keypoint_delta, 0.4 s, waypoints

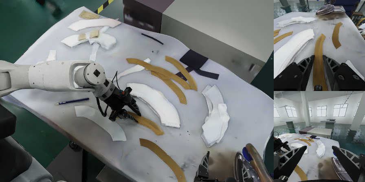R 234 711 221, 23 25 94, 97 2 -24, 82. L -2 922 457, 65 70 -30, -43 0 -90, 25. Camera 945, 0 85 53, 100 0 0

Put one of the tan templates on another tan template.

L500507498505501511496501491
